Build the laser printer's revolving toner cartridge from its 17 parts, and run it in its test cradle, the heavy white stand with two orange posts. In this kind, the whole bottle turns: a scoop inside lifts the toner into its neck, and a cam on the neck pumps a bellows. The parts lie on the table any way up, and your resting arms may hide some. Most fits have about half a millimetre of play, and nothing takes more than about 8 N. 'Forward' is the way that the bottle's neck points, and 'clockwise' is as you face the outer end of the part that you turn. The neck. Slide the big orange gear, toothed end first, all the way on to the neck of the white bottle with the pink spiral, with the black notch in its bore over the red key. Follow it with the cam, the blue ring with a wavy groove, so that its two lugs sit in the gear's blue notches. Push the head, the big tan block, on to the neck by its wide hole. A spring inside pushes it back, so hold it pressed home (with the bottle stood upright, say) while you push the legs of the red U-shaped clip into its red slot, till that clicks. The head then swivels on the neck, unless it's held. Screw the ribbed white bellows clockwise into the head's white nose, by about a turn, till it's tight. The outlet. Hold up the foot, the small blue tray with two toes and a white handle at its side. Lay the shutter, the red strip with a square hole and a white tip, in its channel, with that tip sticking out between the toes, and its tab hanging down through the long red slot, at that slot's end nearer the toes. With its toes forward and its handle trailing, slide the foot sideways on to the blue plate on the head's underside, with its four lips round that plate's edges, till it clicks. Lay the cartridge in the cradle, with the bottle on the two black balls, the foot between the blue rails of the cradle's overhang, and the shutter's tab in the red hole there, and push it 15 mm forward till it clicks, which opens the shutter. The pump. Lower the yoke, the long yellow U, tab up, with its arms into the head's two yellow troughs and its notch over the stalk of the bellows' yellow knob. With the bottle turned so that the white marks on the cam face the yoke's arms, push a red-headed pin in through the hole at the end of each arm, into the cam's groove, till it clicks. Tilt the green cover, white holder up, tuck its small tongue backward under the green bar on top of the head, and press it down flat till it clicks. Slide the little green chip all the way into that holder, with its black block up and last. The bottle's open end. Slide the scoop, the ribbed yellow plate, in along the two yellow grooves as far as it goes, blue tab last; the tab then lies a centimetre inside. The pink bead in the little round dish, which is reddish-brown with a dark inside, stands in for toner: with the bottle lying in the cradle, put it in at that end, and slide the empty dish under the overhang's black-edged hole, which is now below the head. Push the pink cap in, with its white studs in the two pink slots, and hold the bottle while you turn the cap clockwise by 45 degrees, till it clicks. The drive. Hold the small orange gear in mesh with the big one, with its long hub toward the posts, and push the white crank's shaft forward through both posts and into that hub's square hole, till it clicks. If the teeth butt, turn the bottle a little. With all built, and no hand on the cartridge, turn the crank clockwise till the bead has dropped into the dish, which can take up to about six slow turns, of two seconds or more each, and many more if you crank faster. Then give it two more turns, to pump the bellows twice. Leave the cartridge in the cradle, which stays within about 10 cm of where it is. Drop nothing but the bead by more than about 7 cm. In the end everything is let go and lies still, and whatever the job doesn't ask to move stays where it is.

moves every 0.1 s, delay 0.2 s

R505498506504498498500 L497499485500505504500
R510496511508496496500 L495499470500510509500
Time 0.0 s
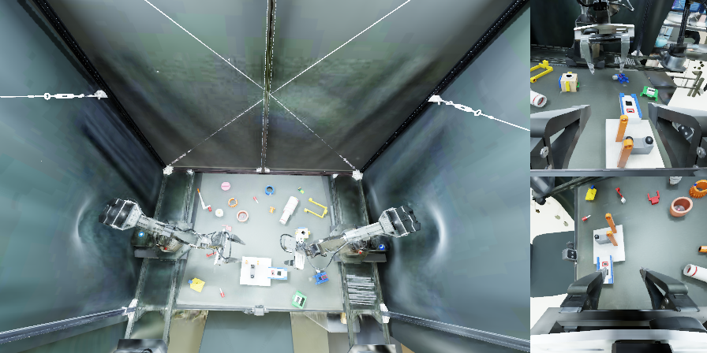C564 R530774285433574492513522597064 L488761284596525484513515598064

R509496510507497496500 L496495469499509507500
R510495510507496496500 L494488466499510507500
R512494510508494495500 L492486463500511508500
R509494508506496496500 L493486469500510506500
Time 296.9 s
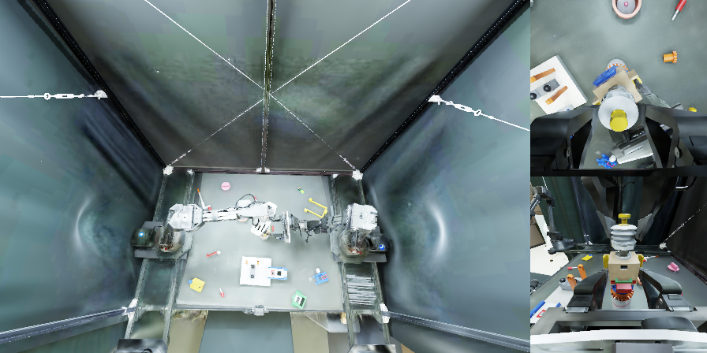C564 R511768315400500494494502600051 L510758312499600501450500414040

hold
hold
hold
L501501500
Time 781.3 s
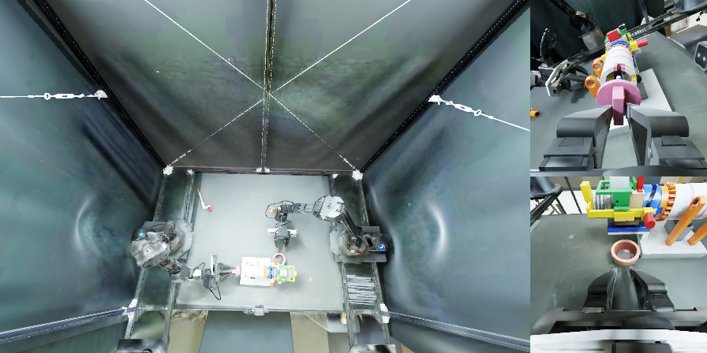C564 R530805288496546411400504506023 L477790266597521507502461592011

R496503498
R496500499
R497498499
R497497499
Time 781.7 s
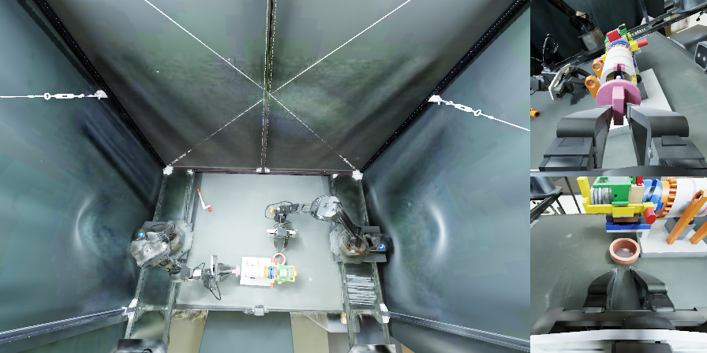C564 R530807288496543410400503506023 L477790266597521507502461592011

R497497499
R497497499
R497497499
R498498499
R498498499
R499498499
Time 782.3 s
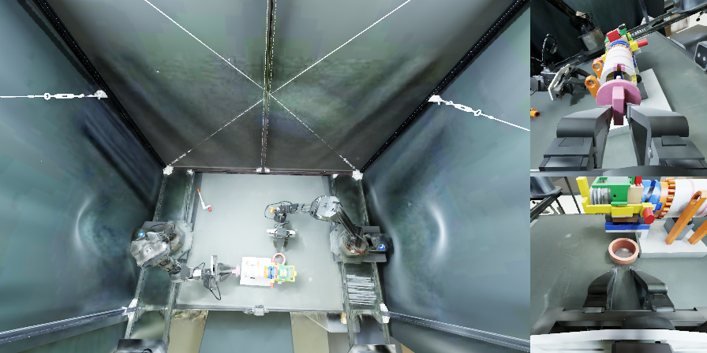C564 R529807288496543410400503506023 L477790266597521507502461592011

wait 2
R499499493
R499499486
R500499482
R501499480
R501498481
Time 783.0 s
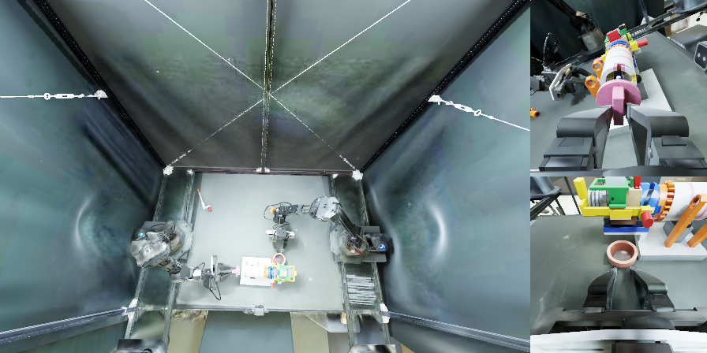C564 R528806286496543410400502505023 L477790266597521507502461592011

R502499481
R503499481
R502498480
R502498487
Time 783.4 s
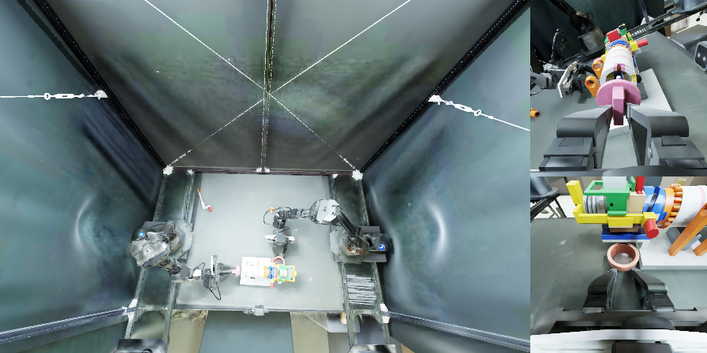C564 R528807279496543410400502505023 L477790266597521507502461592011

R503498488
R503498489
R503498489
R503498492
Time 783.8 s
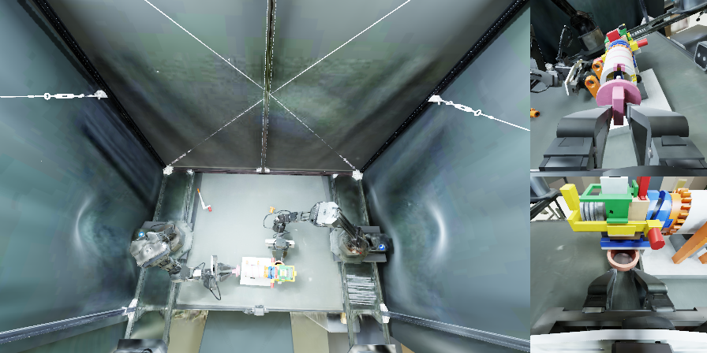C564 R528807274496543410400502505023 L477790266597521507502461592011

R503499492
R502498492
R502498490
R503498490
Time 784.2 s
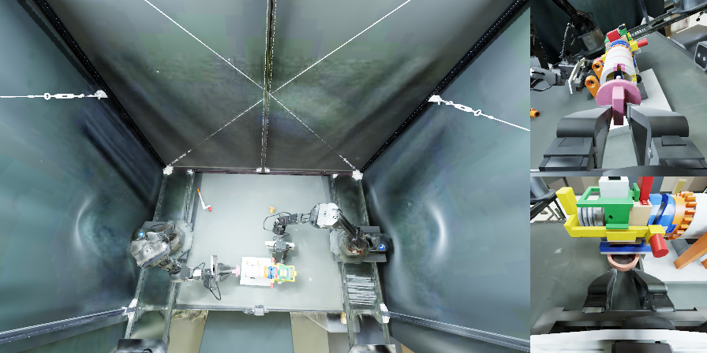C564 R528807272496543410400502505023 L477790266597521507502461592011

R503499493
R503499496
R503498498
R503498498
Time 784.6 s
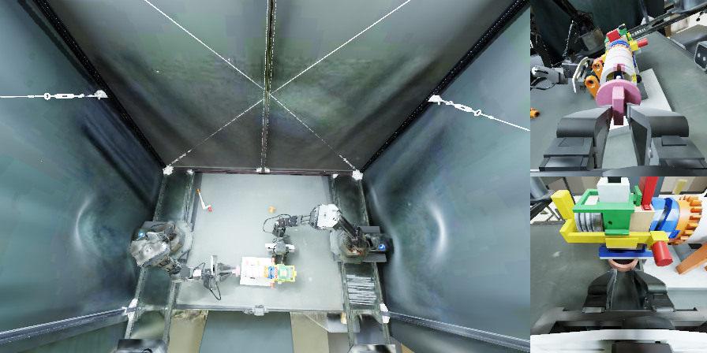C564 R528807269496543410400502505023 L477790266597521507502461592011

R503498498
R503499499
R503499499
R503499499
R503499499
R503499499
R503499499
R502499499
R502499499
hold
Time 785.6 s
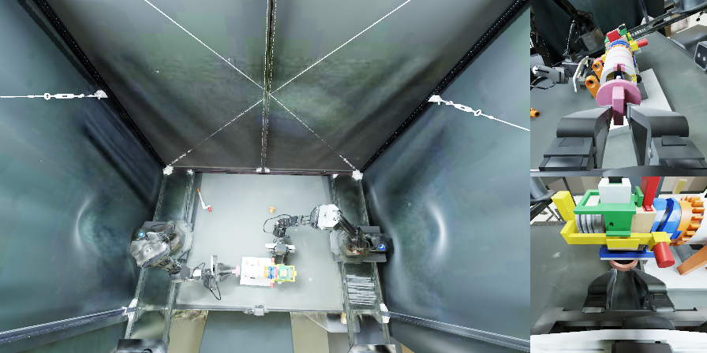C564 R528806269496543410400502505023 L477790266597521507502461592011

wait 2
R500495515501500499505
R500492529501501498505
R498491534501501498500
R489486538504503495507
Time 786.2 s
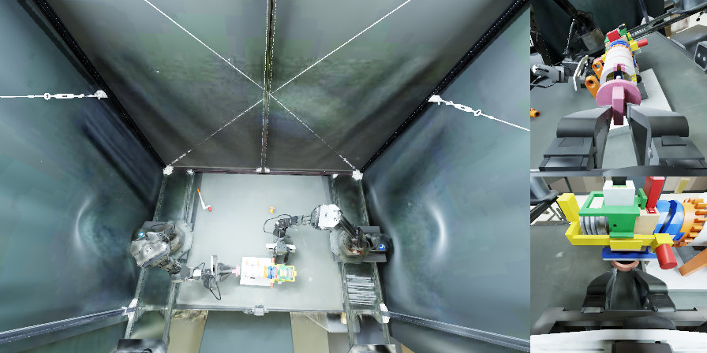C564 R529806270498543410400503504026 L477790266597521507502461592011

R484482538507504492507
R481480537508504492500
R474482534507506492507
R468484531506508492506
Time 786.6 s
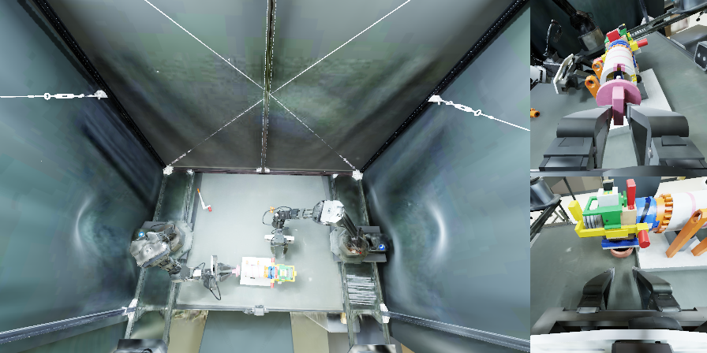C564 R527802281499548412401512507033 L477790266597521507502461592011

R465485528506508492500
R461489522504509492500
R458494517502510492500
R456495513502510492500
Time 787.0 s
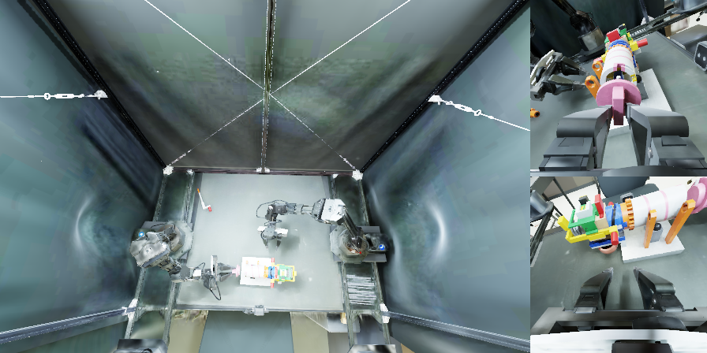C564 R517796290498554416404523517038 L477790266597521507502461592011

R455495508502510492500
R456496502501509493500
R460497498501508494500
R469497498501506496500
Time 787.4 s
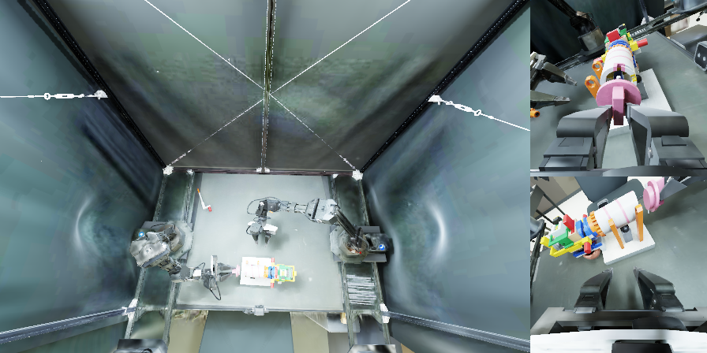C564 R502795294494556418411534530038 L477790266598521507502461592011

R474496498501506497500
R477496499501506498500
R478496499502505498500
R481496498502504499500
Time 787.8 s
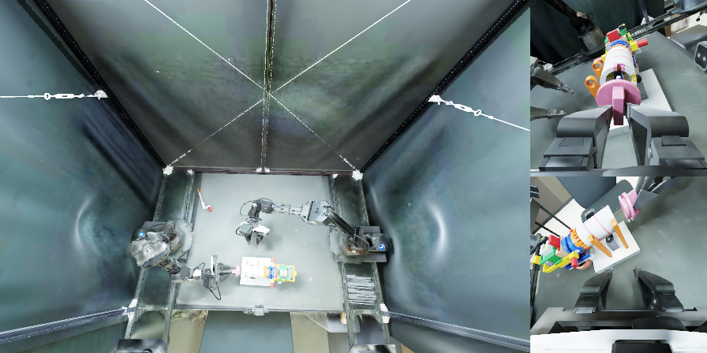C564 R493794293492558419416540537038 L477790266598521507502461592011

R483496499502504500500
R485497499501503500500
R486498501501503500500
R486497501501503500500
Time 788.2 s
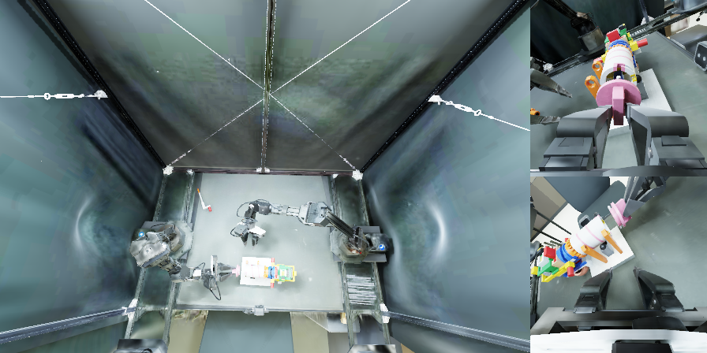C564 R488794292490559420419542542038 L477790266598521507502461592011

R487497500501503500500
R488497500
R491497500
R493497501
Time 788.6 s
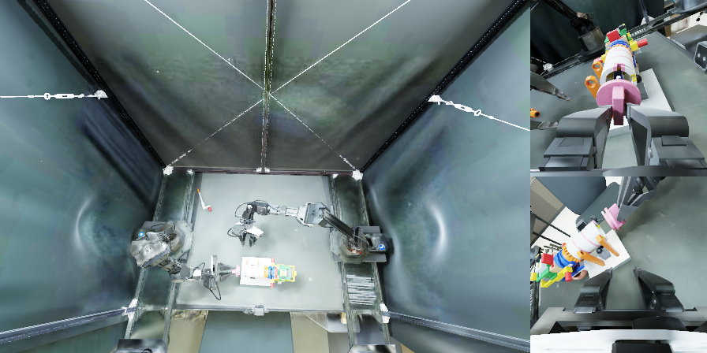C564 R485794292489560421422544544038 L477790266598521507502461592011

R494497503
R494497503
R496499502
R497499502
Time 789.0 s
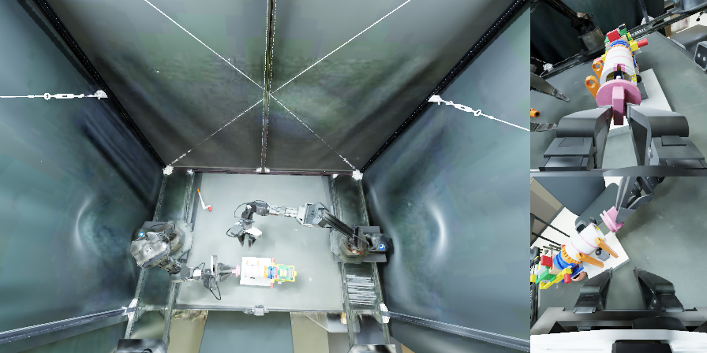C564 R484793291488560421422543545038 L477790266598521507502461592011

R497499502
R497499502
R497499502
R497499502
R497499502
R497499502
R497499502
R497499502
R497499502
R497499502
R497499502
R497499502
R497499502
R497499502
R497499502
R497499502
R497499502
R498499502
R498499502
R498499502 L503500500
R498499502 L506501500
L506500500
L507500500
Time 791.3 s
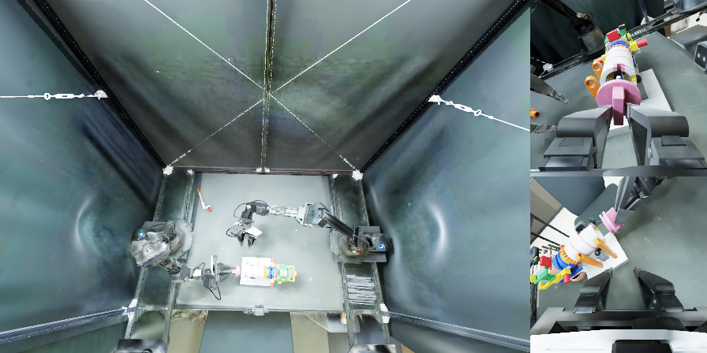C564 R483793292488560421421543545038 L477790266598521507502461592011

L508499499
L508499499
L508500499
L506500498
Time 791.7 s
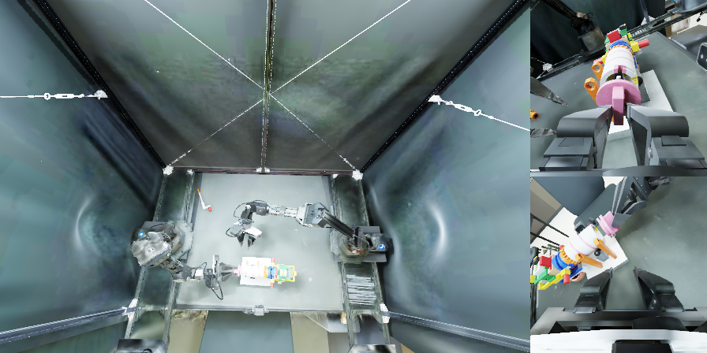C564 R483793292487560421421542545038 L479790266598521507501461592011

L505500499
L504499499
L503499499
L502499499
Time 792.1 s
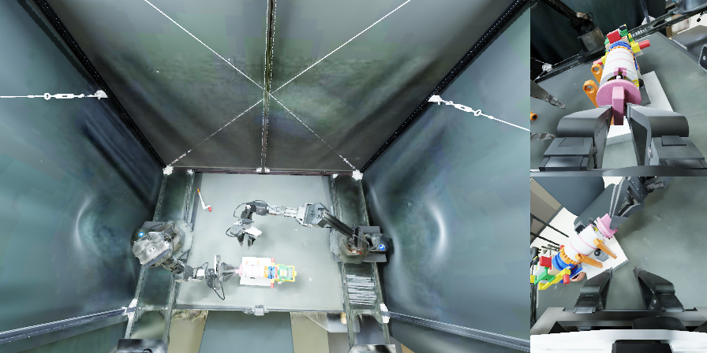C564 R483793292487560421421542545038 L481790266597521507501461592011

L502499499
L502499499
L502499499
L502499499
L502499499
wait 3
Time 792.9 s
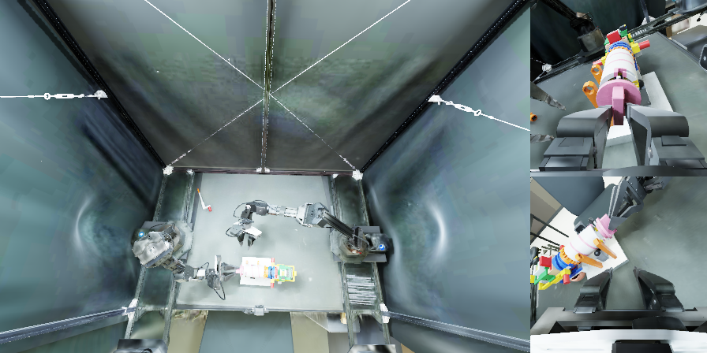C564 R483793292487560421421542545038 L481790266597521507502461592011

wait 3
L502500499500500499490
L504501499501500498490
L505501500
L505500501
L505500501
L505500500
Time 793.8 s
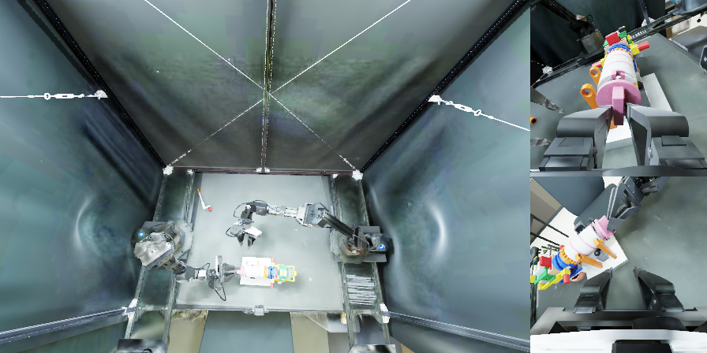C564 R483793292487560421421542545038 L483790265598520507501460592011

L504500500
L504501499
L504501500
L503501500
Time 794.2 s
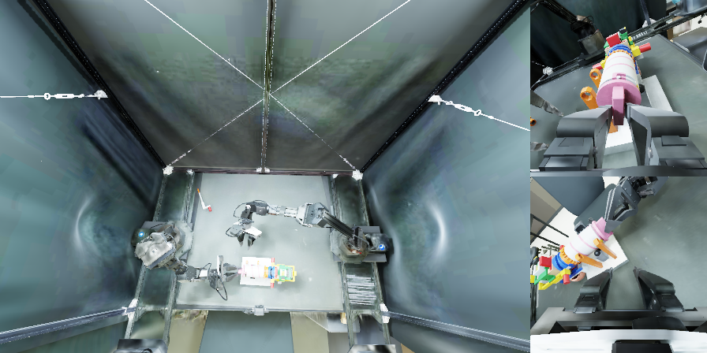C564 R483793292487560421421542545038 L484790266598519508501460592011

hold
hold
hold
hold
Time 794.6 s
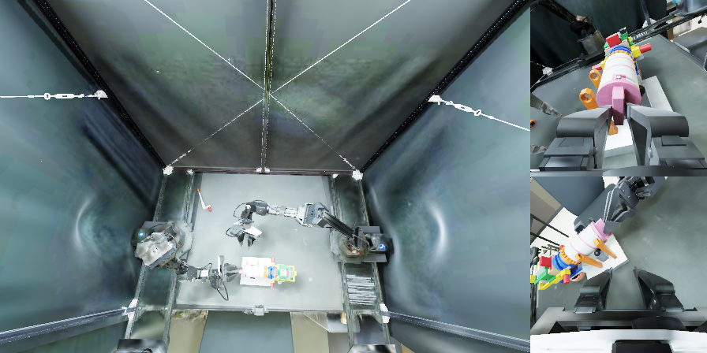C564 R483793292487560421421542545038 L485790266598519507501460592011

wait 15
R504488499502494503500
R506475499504488506500
R509473498505483509507
R509473496506481511507
R510477494506480511507
R510479492506480511500
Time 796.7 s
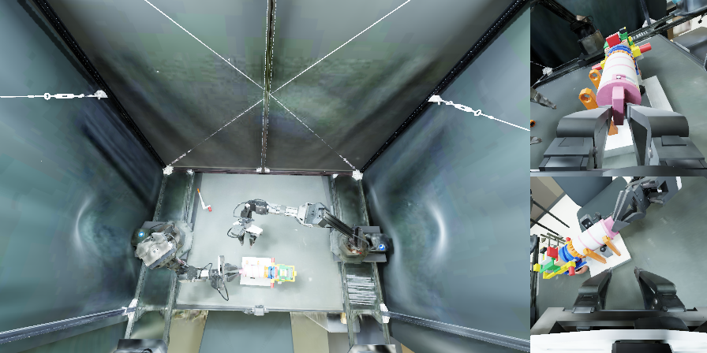C564 R486789292494563423414536536043 L485790266598519507501460592011

R510480492507480511505
R509480493507480511500
R509481492507480511505
R509482492507480511500
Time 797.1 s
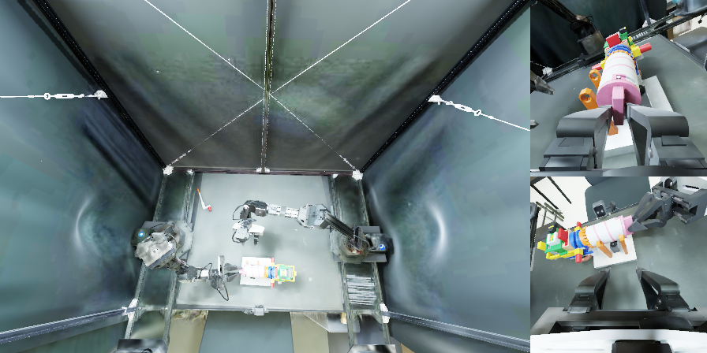C564 R490784291504569427404524517049 L485790266598519507501460592011

R508483492507480511505
R508485493507480510500
R507486492507480510505
R507487492507480510500
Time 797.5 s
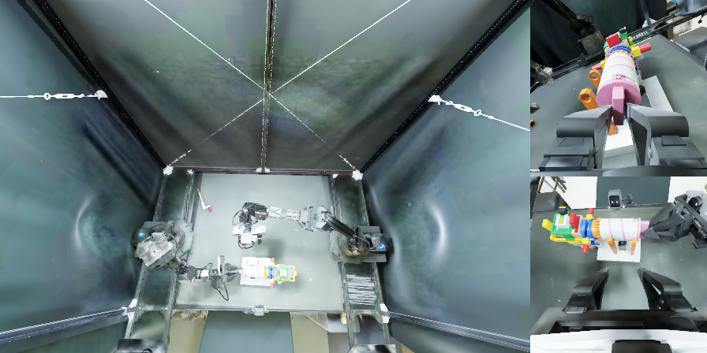C564 R494781289512575435401511495054 L485790266598519507501460592011

R506487490507480510505
R505487490507480510500
R504489489507480510500
R504490489507480510500
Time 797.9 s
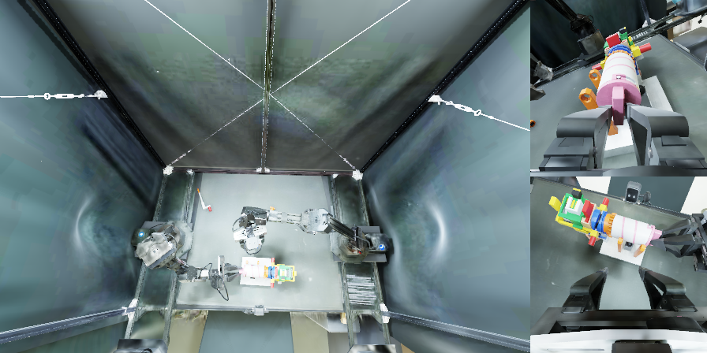C564 R497779287517582445404502473060 L485790266598519507501460592011

R503490489507480510500
R503490489506480510500
R502492488507480510500
R501492487507480510500
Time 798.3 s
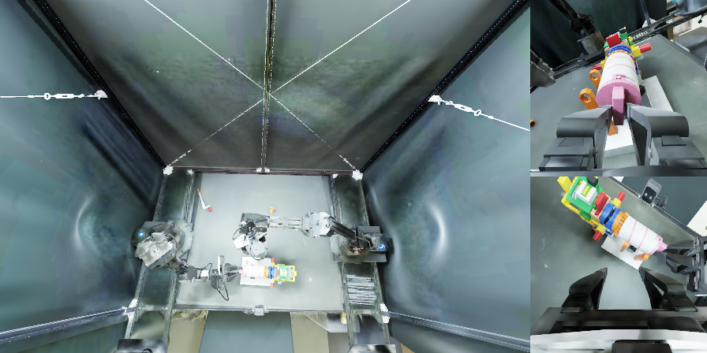C564 R499778284519588456413494451061 L485790266598519507501460592011

R501494486507480509500
R501494485507480509500
R500495485507480509500
R499495484507481509500
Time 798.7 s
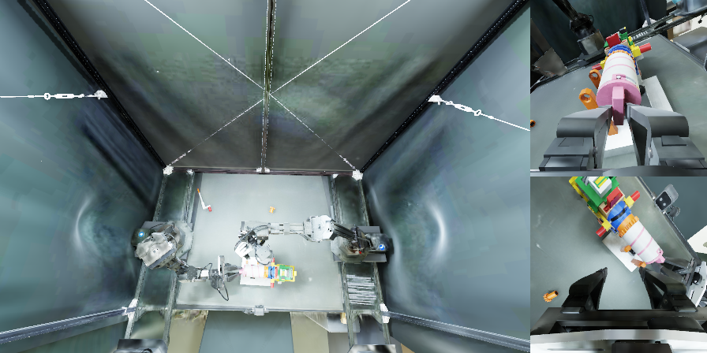C564 R500777280519593467428490431061 L485790266598519507501460592011

R499497483507481509500
R499497482507480509500
R500498482507480508500
R500498481508480508500
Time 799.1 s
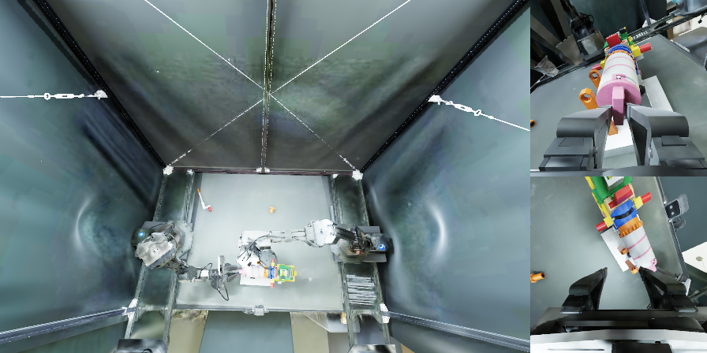C564 R499777276514597479448489416061 L485790266598519507501460592011

R500498479508480508500
R499498478508480508500
R499499476508480508500
R498499475508482508500
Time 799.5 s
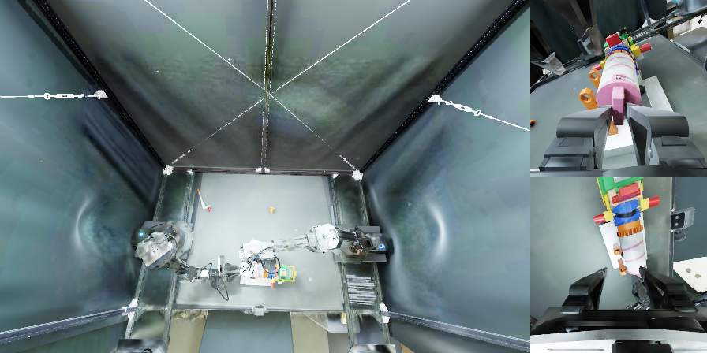C564 R498778270508599489470492405061 L485790266598519507501460592011

R500499481506487505500
R502505489504492502500
R502510496503496501500
R502512498502498501500
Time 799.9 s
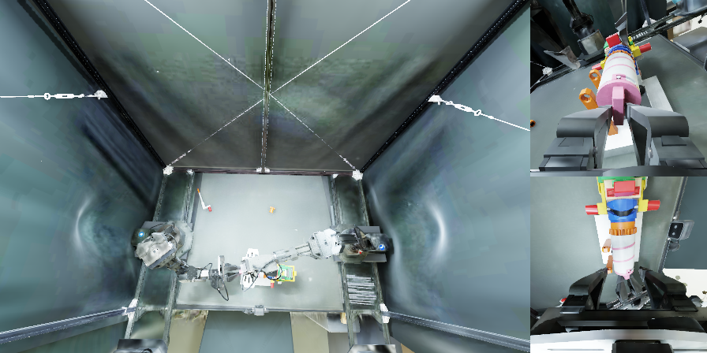C564 R498778263501600497488497401061 L485790266598519507501460592011

R503510498
R504510497502498500500
R504509496502497500500
R504509496502497500500
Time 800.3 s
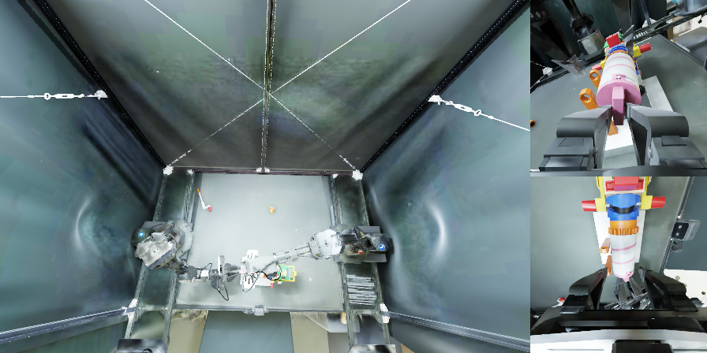C564 R497782263499600498489498401061 L485790266598519507501460592011

R504509496501497499500
R504509497
R504506497
R505506497
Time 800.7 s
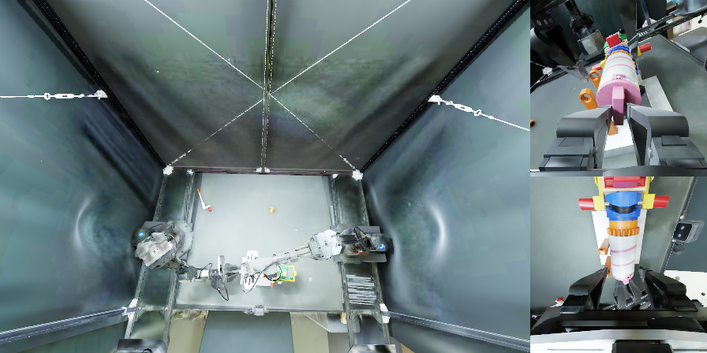C564 R497784263498600499491499400061 L485790266598519507501460592011

R505506497
R505505497
R505505497
R505505497
R505505497
R505505497
R505504497
R505504497
R503503498
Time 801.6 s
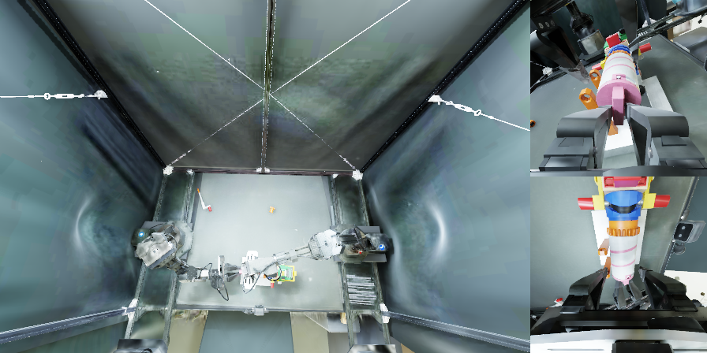C564 R497785263498600499491499400061 L485790266598519507501460592011

R502502498
R503503498
R502503498
R502502498
R503503498
R502503498
R502502498
R503503498
R502503498
R502502498
R503503498
R502503498
R502502498
R503503498
R502510499
R502515499
R503515499
R503515499
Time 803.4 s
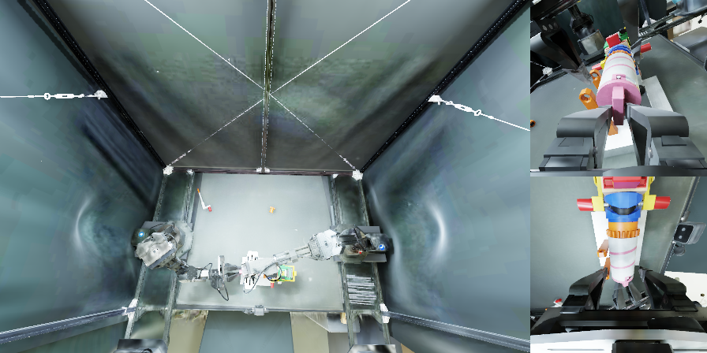C564 R497786263499600499491499400061 L485790266598519507501460592011

R503515500
R503515500
R503513500
R503513500
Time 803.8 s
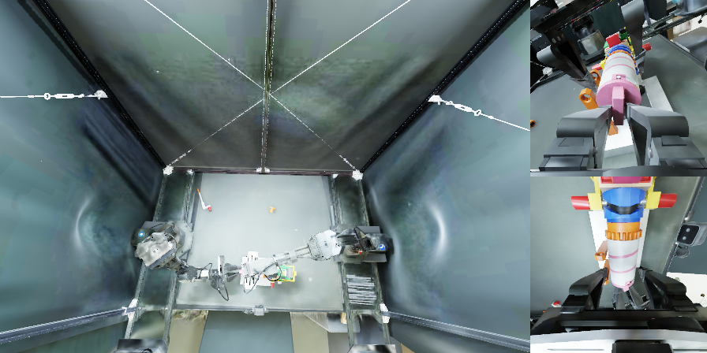C564 R497789263498600499491499400061 L485790266598519507501460592011

R503514500
R503514500
R503511500
R503508500
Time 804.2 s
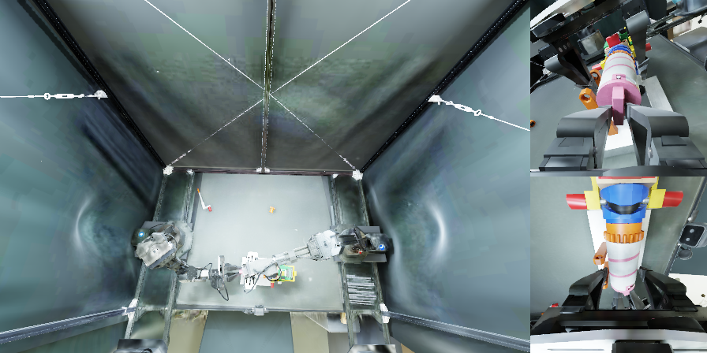C564 R497792262498600499491498400061 L485790266598519507501460592011

R503507500
R503506500
R503506500
R503506500
R503506500
R503504500
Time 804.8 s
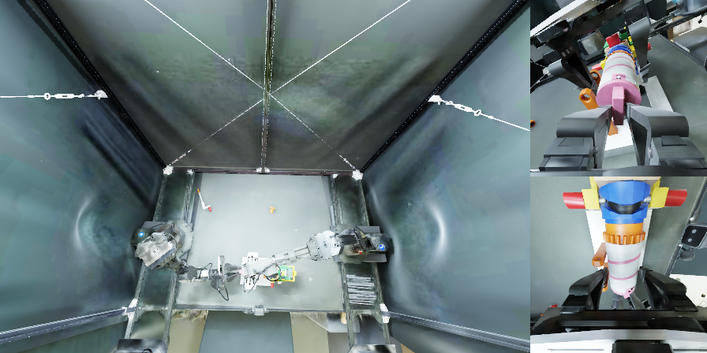C564 R497793262498600499492499400061 L485790266598519507501460592011

R502503500
R502503500
R502503500
R502503500
R501502500
R501502500
R501502499
R501502499
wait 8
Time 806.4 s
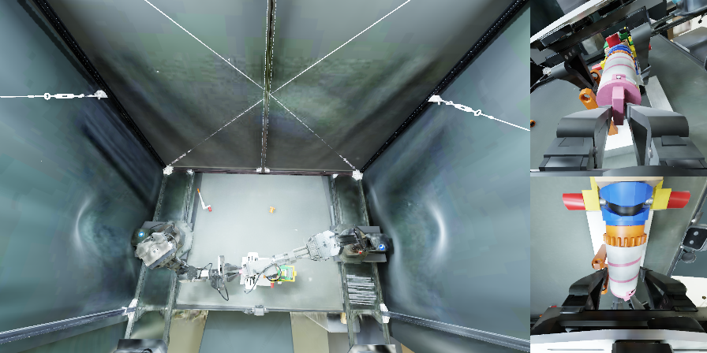C564 R498794263499600499492499400061 L485790266598519507501460592011

hold
R501501500501500500483
R501501500501500500483
R500500500500500500490
R500500500500500500493
R500500500500500500493
